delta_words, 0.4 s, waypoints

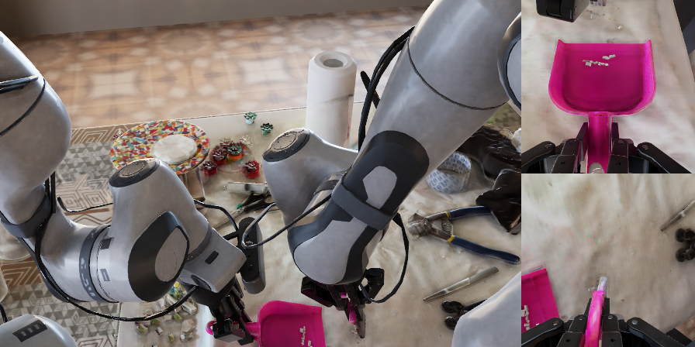R 149 828 666, 34 94 -1, 93 -34 -16, 11. L -26 844 643, 39 92 0, 4 -2 -100, 27. Camera 887, 0 63 77, 100 0 0

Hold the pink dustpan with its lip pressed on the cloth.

R down 15 away 2 tipaway 0 close 11 L right 9 up 1 away 7 tipaway 1 tipright 2 close 27
